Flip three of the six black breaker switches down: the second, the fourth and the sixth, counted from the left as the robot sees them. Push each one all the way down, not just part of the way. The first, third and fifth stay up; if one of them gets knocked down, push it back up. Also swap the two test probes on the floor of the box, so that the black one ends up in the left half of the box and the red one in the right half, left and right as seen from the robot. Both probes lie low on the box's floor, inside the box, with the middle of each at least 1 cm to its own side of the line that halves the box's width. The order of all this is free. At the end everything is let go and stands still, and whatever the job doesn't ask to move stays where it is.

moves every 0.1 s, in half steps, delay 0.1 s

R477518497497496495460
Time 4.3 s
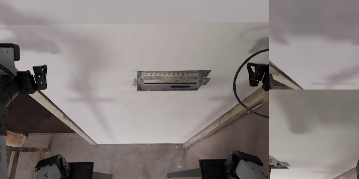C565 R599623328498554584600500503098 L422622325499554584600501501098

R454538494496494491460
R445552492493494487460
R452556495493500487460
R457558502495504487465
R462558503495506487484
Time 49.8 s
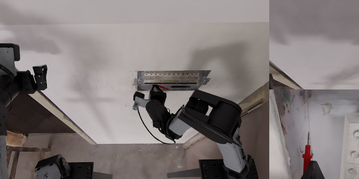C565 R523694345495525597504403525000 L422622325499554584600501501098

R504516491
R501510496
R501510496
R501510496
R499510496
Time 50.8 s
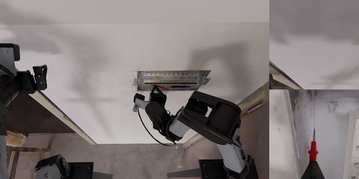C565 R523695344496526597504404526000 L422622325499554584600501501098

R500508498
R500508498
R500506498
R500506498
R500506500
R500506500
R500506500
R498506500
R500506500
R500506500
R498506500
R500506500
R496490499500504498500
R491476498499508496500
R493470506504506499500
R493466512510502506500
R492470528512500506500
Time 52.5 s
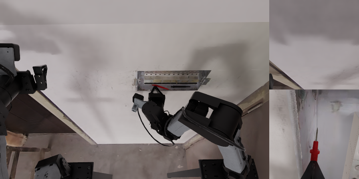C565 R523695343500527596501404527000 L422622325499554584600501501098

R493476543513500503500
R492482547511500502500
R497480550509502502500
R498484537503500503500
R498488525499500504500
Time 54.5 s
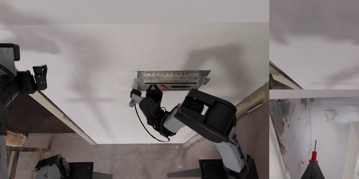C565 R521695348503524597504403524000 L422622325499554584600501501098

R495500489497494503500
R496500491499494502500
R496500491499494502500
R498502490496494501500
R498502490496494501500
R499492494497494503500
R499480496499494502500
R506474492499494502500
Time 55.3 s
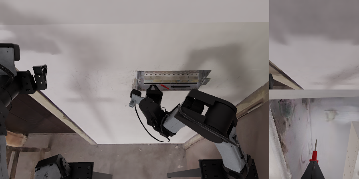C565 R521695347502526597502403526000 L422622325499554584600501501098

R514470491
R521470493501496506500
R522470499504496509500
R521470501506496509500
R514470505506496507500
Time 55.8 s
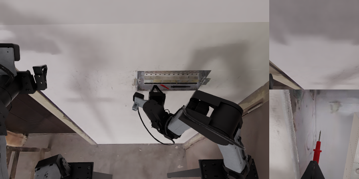C565 R524695344498528596502404528000 L422622325499554584600501501098

R516470509506496507500
R521470510506498507500
R523470509506498507500
R523472509506498507500
R518472508506498507500
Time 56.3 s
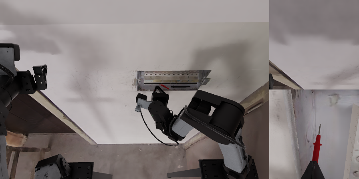C565 R526695344494527596503404527000 L422622325499554584600501501098

R514472509505500505500
R511472510505500503500
R511470510505502503500
R511470510505502505500
R511470510505502505500
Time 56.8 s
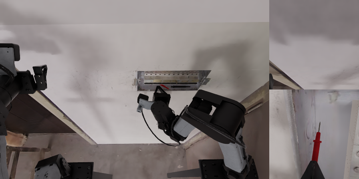C565 R527695344494528596503404528000 L422622325499554584600501501098

R504472509505502505500
R497474507505500505500
R497484503
R497492503
R499496502
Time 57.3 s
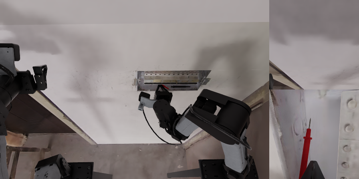C565 R528692345494526596504404526000 L422622325499554584600501501098

R499496502
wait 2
R511500514506500501500
R523504529510500500500
R524520533503500493500
R518534533495502487500
R501532520492500492500
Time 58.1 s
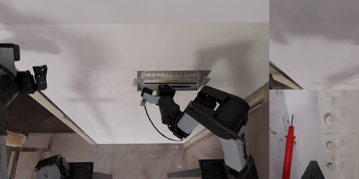C565 R532690350494520598507402521000 L422622325499554584600501501098

R493532512491498496500
R493534506490498500500
R497538505488500501500
R495538503490500500500
R495536503492500502500
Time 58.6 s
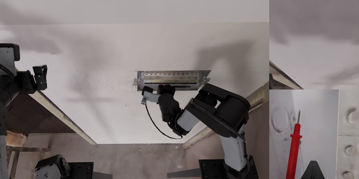C565 R531692351494524597505403524000 L422622325499554584600501501098

R493534497
R492532492
R489526490
R489526488
R486526485
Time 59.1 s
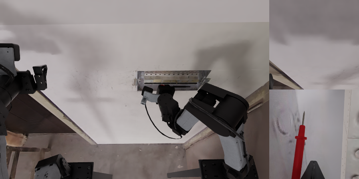C565 R531693351494525597507403525000 L422622325499554584600501501098

R486526483
R487524480
R490524482497504497500
R492524481497504497500
R494524483497504497500
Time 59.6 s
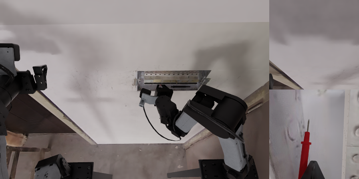C565 R528694349492525597507404525000 L422622325499554584600501501098

R497524486495506497500
R500524490495506497500
R500522492497504497500
R501520494
R501522494
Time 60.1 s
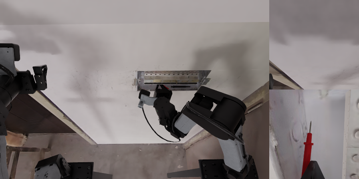C565 R528694348493525596507404526000 L422622325499554584600501501098

R501522494497504497500
R501522494
R501520494
R501520494
R499518494495496497500
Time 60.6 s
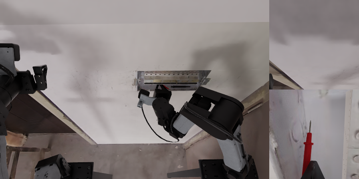C565 R528694348496524597508403524000 L422622325499554584600501501098

R501518494495496497500
R501518494495496497500
R500506498495496495500
R500496500495496495500
R500484498495496497500
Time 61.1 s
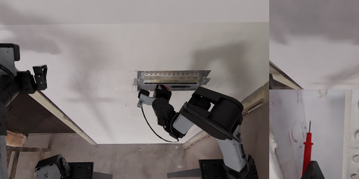C565 R528694348496524597508403524000 L422622325499554584600501501098

R499476494
R505474476487498497500
R509474461478500495500
R516472455477502499500
R519464467483504508500
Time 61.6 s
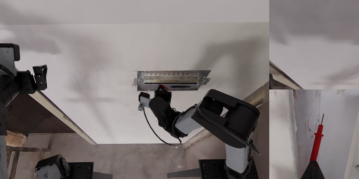C565 R530696342499540592495408540000 L422622325499554584600501501098

R517462477490504511500
R507466488497502513500
R506472492496502511500
R510478491496500507500
R510474491496500509500
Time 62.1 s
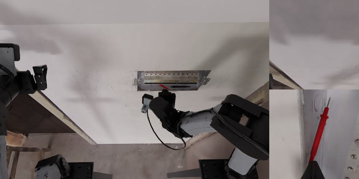C565 R534694338503547588496412547000 L422622325499554584600501501098

R511472493496500509500
R513476493496500507500
R513476495497500507500
R509478496499500506500
R506478501502500508500
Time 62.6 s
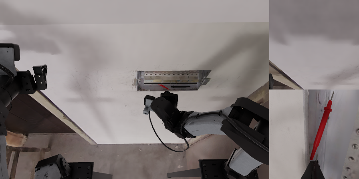C565 R536693336502551586496414551000 L422622325499554584600501501098

R504480501502500508500
R503480503501500506500
R503478503502500508500
R501478504504500507500
R503482503503500505500
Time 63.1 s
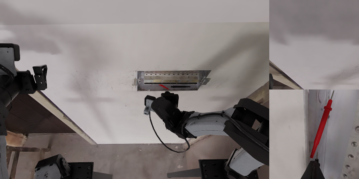C565 R536691336501551586497414551000 L422622325499554584600501501098

R505492503
R503496503
hold
hold
hold
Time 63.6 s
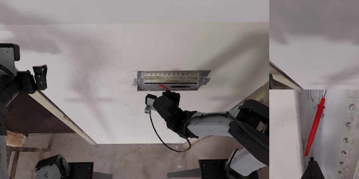C565 R536691336501551586499414551000 L422622325499554584600501501098

hold
R485502508511498502500
R471504515520498506500
R472518521525496500500
R482534521525498492500
R489534525526498490500
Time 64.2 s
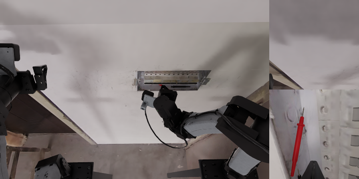C565 R530687342493534594510407534000 L422622325499554584600501501098

R498536527525498486500
R503538532516500482500
R508538535507502478500
R503524532503502485500
R495514530502500491500
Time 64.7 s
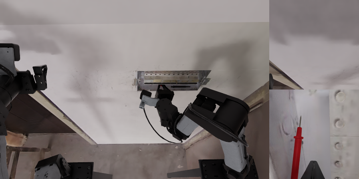C565 R530691348494521598506403522000 L422622325499554584600501501098

R490516527
R488518521
R489522513495498497500
R490526509492498500500
R491532506488500501500
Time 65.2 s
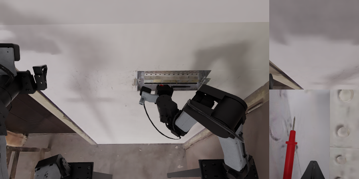C565 R529692351495522597504403522000 L422622325499554584600501501098

R491530506488500503500
R491524506493500506500
R489520507497500507500
R491518506
R491518506
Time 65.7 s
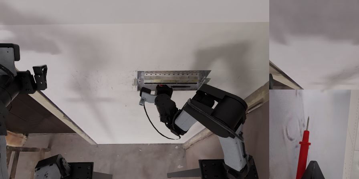C565 R529694351494526597504403526000 L422622325499554584600501501098

R493518506
R493518506
R493518506
R493518504
R494518501
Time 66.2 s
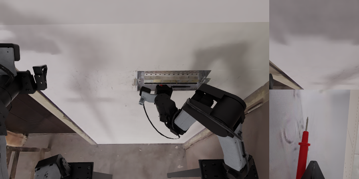C565 R529694352495525597506403525000 L422622325499554584600501501098

R498516499
R497516497
R497516495495496497500
R497516495495496497500
R497514495495496497500
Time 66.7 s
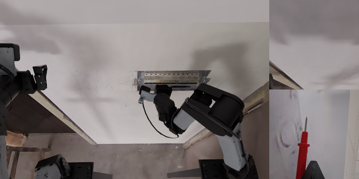C565 R529694352496524597507403524000 L422622325499554584600501501098

R497514495495496497500
R493516489495496497500
R490516484495496497500
R490516482495496497500
R489516478
R486516475495498497500
R483516471495498497500
R485514473495496497500
R485514473495496497500
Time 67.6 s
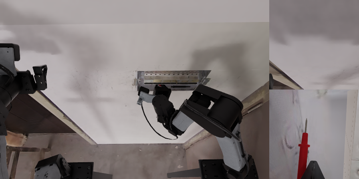C565 R527694350496524597508403524000 L422622325499554584600501501098

R488514476495496495500
R491514479495496495500
R494514483495496495500
R494514485494496493500
R494514485494496493500
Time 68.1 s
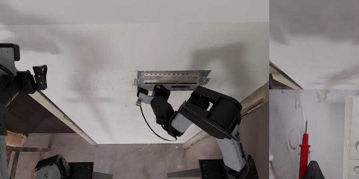C565 R527694349497523597510403524000 L422622325499554584600501501098

R494514485494494493500
R494514485494494493500
R494514485494494493500
R493514479494494493500
R490514476494494493500
R490514474494494493500
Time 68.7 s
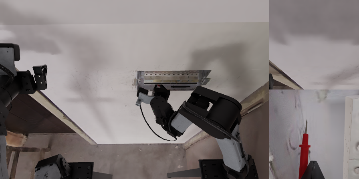C565 R527694349497523597510403524000 L422622325499554584600501501098

R489514470494494493500
R491514469494494493500
R491514469494494493500
R494516473494492493500
R497516476494492493500
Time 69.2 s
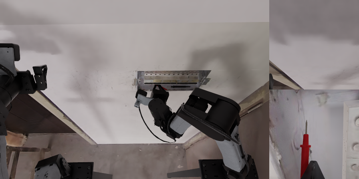C565 R525694347497523597510403523000 L422622325499554584600501501098

R497516476494492491500
R497518476494492491500
R497518476494492491500
R499518478494492491500
R499518478494492491500
R499518478494492491500
R498510482494492491500
R497502486494492491500
R498494490494492491500
R497484495494492493500
R498480500497494495500
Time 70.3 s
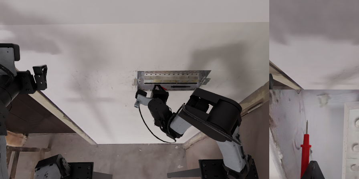C565 R525694347497525597508404525000 L422622325499554584600501501098

R497480503497494497500
R496478509505496495500
R496478517513498493500
R496482526513498493500
R501494529506500492500
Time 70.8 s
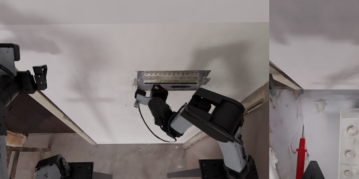C565 R524693348495523597506403524000 L422622325499554584600501501098

R502492524504500493500
R500492516501500498500
R498498509498500499500
R499502506496500501500
R499508502494500501500
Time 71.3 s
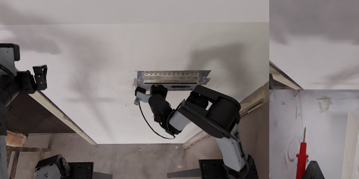C565 R525694352496524597504403524000 L422622325499554584600501501098

R498512499494500501500
R498514499
R498514499
R496514499
R498514499
R496512499
R496514499
R496514499
R496512499
R498514499
R494514493
R493514489
R492514485
R494514483
R491514478
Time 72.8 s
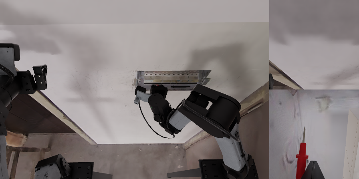C565 R525694352497524597505403524000 L422622325499554584600501501098

R490514474
R489514472
R489514470495496497500
R489514470495496495500
R490514467494494493500
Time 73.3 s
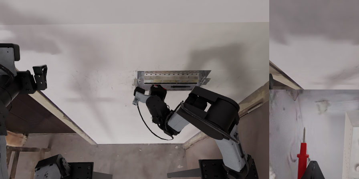C565 R523694350498523597509403523000 L422622325499554584600501501098

R490514467494494493500
R490514465494494493500
R493516471494494493500
R496516474494494493500
R497516478494494493500
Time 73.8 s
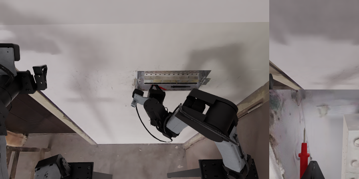C565 R522694348499523597509403523000 L422622325499554584600501501098

R497516478494494491500
R497516478494494491500
R497516478494492491500
R497516478494492491500
R497516478494492491500
R496516474494492491500
R495516468494492491500
R495516468494492491500
R496516472492492492500
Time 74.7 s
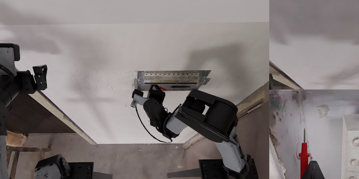C565 R522694347499522597509403522000 L422622325499554584600501501098

R499508478492494492500
R500500482492494494500
R501492487494494493500
R503484493497494495500
R503482497497494497500
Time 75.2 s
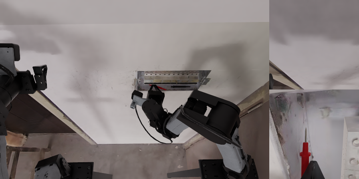C565 R521694346499525597507403525000 L422622325499554584600501501098

R502480501499494496500
R506480507505498495500
R511478512512502491500
R511482522510502491500
R515498527506504488500
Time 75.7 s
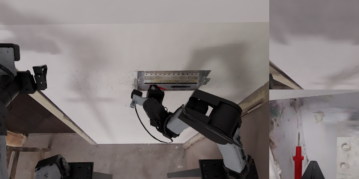C565 R521693347497523597505403523000 L422622325499554584600501501098

R511496530504504491500
R501492522501502498500
R499498513498500499500
R499502504496500499500
R498508500494500499500
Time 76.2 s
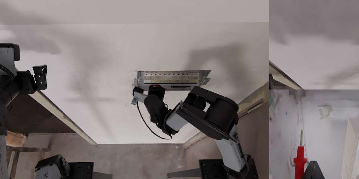C565 R523694351500523597503403523000 L422622325499554584600501501098

R497512497494498499500
R497514495
R496514493496496499500
R496514493495496497500
R498516492495496497500
R499516494495496497500
R499516494495496497500
R498516492495496497500
R498516492495496497500
R498516492495496497500
R497516488495496497500
R496516482495496497500
R497516478495496497500
R498516476495498497500
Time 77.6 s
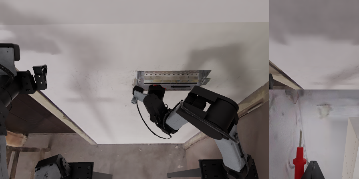C565 R523694351501524597505403524000 L422622325499554584600501501098

R497516470495498497500
R496516466495496495500
R498516466495496495500
R498516466494496493500
R500516463494496493500
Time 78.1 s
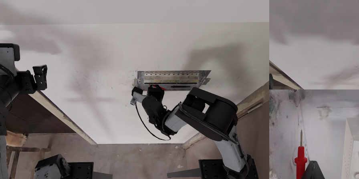C565 R522694349502523597507403523000 L422622325499554584600501501098

R500516463494496493500
R499514461494494493500
R500514463494494493500
R500514463494494491500
R502516463494496491500
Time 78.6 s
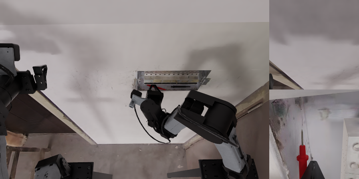C565 R521694346501523597508403522000 L422622325499554584600501501098

R502516467494496491500
R504516472494494491500
R505516476493494489500
R505516478491494490500
R505516478492494492500
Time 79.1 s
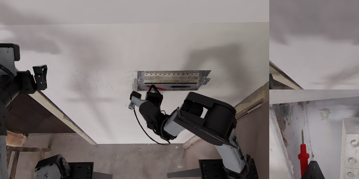C565 R520694345502523597509403522000 L422622325499554584600501501098

R505516478494494491500
R506516480494494491500
R506516480493494489500
R505508485493494489500
R504500491494494491500
R499488496496494493500
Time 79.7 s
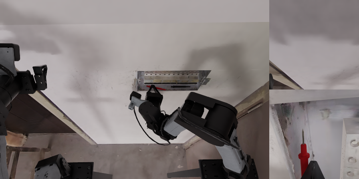C565 R520694344501524597507403524000 L422622325499554584600501501098

R501484498496496493500
R499480496497496495500
R499476496
R497476488487500499514
R494476481476500502511
